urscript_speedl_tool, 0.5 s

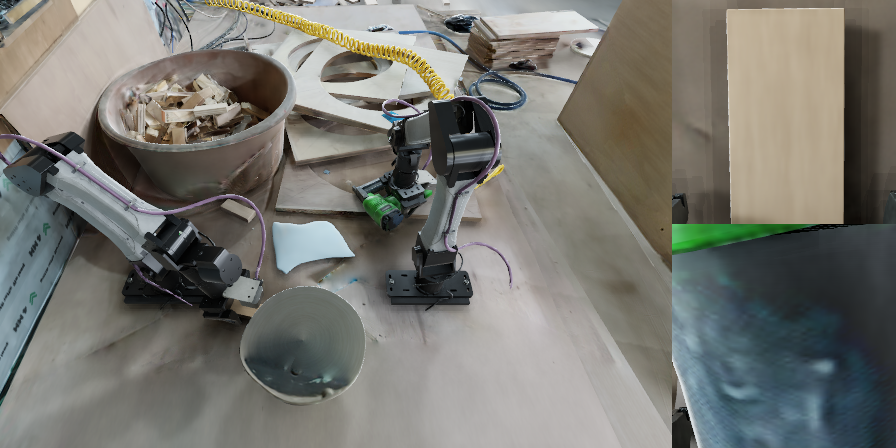R 176 756 690, 0 100 0, 43 0 -90, 77. L -219 775 387, 38 92 -8, -21 0 -98, 67. Camera 793, 0 77 63, 100 0 0

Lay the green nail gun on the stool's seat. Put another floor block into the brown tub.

speedl(in_tool([0.000, 0.000, 0.001, 0.00, 0.00, -0.01]), a=5) # right
rq_move(149) # right
speedl(in_tool([0.001, -0.002, 0.000, 0.01, 0.00, 0.00]), a=5) # left
rq_move(175) # left
